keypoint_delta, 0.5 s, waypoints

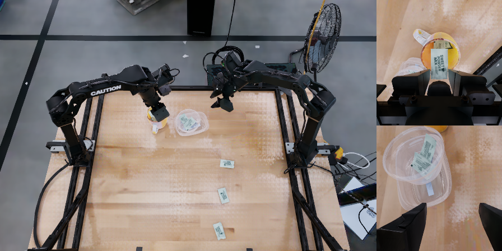R 107 913 537, -61 78 -13, -2 16 99, 49. L -127 892 492, 16 98 9, -51 0 86, 32. Camera 1039, 0 91 42, 100 0 0

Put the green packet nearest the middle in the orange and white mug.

R500500501500498494500500503 L498525506502501494496500501
